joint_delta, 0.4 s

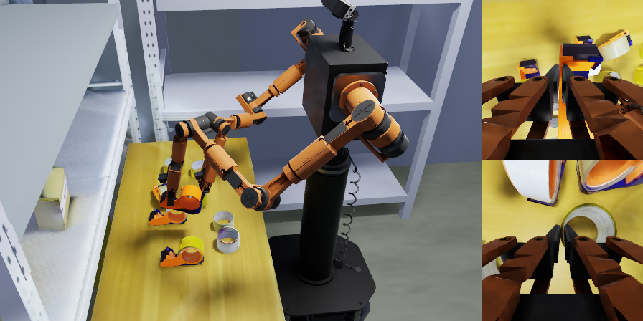R joints 141 -94 -136 -71 22 94 35, 497 -51 63, 33 6 -94, 17 -99 0, 6. L joints -136 -91 144 -80 -33 94 -47, 594 119 195, 19 -16 -97, -18 -98 12, 4. Camera 478 1312 1173, -9 -82 -56, -99 11 0

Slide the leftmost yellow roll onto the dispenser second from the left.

R525520590384554595519494 L499499500500501499499496
